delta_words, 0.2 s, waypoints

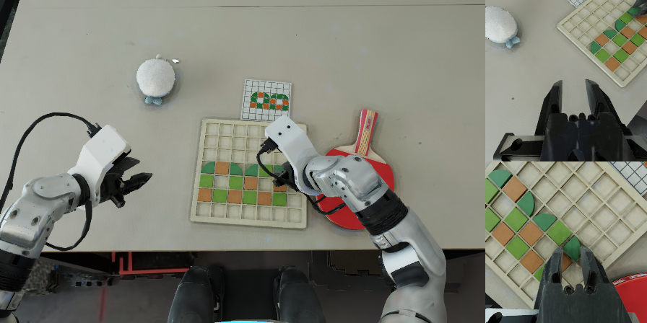R 77 656 244, -37 86 36, 76 5 65, 23. L -182 592 225, 52 68 52, 71 -1 -70, 33. Camera 678, 0 93 38, 100 0 0

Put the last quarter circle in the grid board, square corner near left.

R left 3 down 1 away 3 tipaway 0 close 12 L near 1 tipaway 0 open 1
